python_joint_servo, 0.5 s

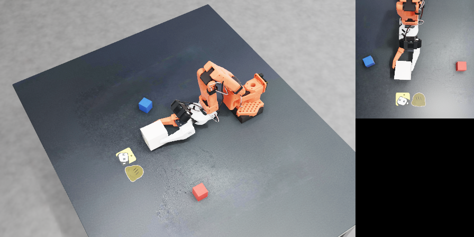R joints 2 40 58 -86 -88, 261 -15 42, 98 -3 -20, 4 100 2, 53. Camera 571 583 1049, -31 -50 -81, -85 52 0
arm.servo_j([0.034, 0.705, 1.013, -1.502, -1.539])
arm.gripper.move(0.053)

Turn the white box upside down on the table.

arm.servo_j([0.030, 0.906, 0.897, -1.631, -1.534])
arm.gripper.move(0.013)
